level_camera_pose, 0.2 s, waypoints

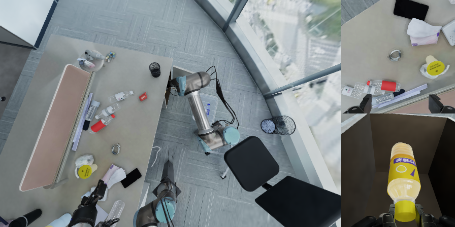R -92 1329 528, -62 78 10, -15 0 -99, 34. L -343 564 -256, -35 88 32, -68 0 -74, 87. Camera 994, 0 99 15, 100 0 0
R477832382438578510485500401034 L414641186465588532432500426087

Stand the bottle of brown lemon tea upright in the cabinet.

R464854384437577510485500401000
